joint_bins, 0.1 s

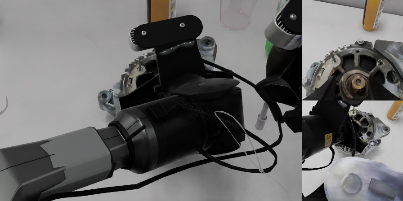R joints 18 80 -72 22 60 -44, 305 -126 273, 35 50 -79, 83 -55 1, 25. L joints -56 121 -98 52 66 -94, 386 -7 146, 66 19 -73, 29 -96 1, 38. Camera 3 -2 703, 54 2 -84, 2 -100 -1

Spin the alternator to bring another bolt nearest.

128 128 128 128 128 128 0 128 128 128 128 128 128 104
